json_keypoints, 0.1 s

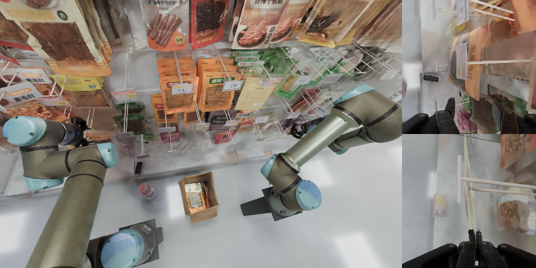R 433 -780 273, 27 18 -95, 96 -6 26, 2. L 459 496 653, 45 -3 -89, 89 -6 45, 54. Camera 24 160 1314, 45 -20 -87, -25 -96 9
{"right": {"points": [400.8, -802.0, 386.4, 421.9, -779.3, 269.9, 443.6, -780.7, 275.7]}, "left": {"points": [405.1, 499.7, 760.3, 492.4, 493.6, 670.3, 426.5, 498.2, 636.6]}}

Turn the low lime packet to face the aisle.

{"right": {"points": [403.1, -801.7, 383.1, 425.4, -778.9, 267.0, 444.7, -780.2, 272.2]}, "left": {"points": [404.8, 499.8, 760.2, 492.3, 493.7, 670.1, 426.2, 498.3, 636.4]}}
